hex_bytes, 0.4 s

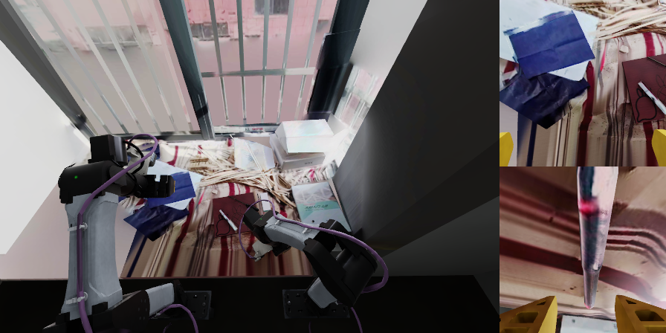R 109 794 257, 36 91 18, -45 0 89, 35. L -307 501 328, -1 87 50, 100 1 0, 93. Camera 821, -2 78 63, 100 2 0

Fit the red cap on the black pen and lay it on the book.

82B803867800800800A0F800800800800800800000
